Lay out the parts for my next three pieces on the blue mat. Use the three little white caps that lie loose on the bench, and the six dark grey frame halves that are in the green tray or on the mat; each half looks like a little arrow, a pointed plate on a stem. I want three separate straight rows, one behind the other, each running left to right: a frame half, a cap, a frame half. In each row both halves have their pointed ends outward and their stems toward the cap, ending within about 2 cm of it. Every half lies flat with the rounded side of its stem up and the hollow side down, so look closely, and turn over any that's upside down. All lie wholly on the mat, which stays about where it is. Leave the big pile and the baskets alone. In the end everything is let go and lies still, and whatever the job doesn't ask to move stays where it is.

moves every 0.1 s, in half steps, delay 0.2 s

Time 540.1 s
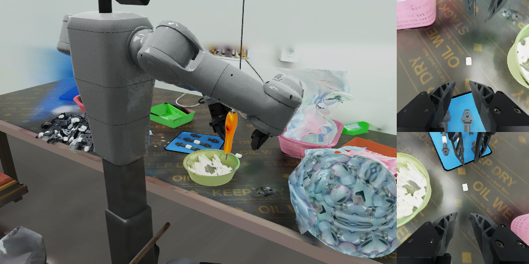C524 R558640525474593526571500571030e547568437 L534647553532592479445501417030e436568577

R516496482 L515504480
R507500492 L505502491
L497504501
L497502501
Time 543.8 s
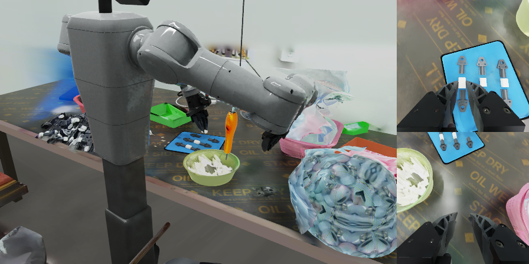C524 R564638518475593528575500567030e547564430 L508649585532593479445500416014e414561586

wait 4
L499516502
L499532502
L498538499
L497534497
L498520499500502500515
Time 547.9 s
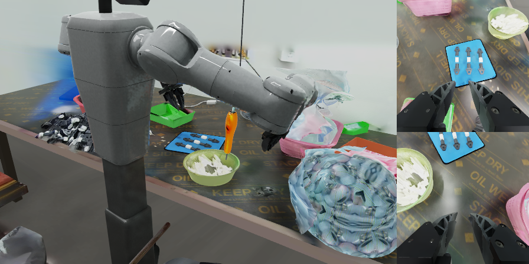C524 R564638518475593528575500567030e547564430 L482627595541587473445500417028e383551584

hold
hold
hold
hold
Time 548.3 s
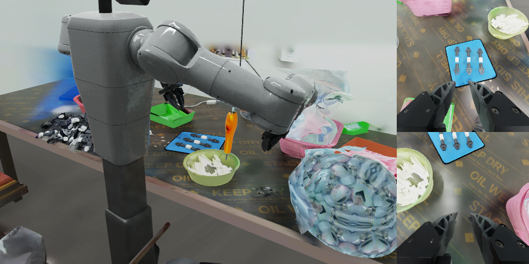C524 R564638518475593528575500567030e547564430 L482627595541587473445500417028e383551584

hold
hold
hold
hold
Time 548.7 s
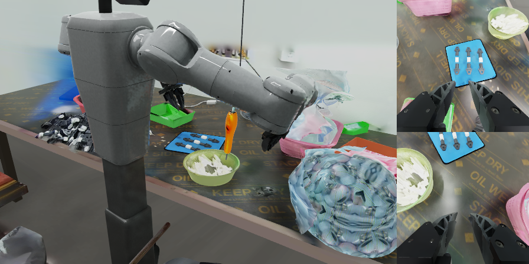C524 R564638518475593528575500567030e547564430 L482627595541587473445500417028e383551584

done
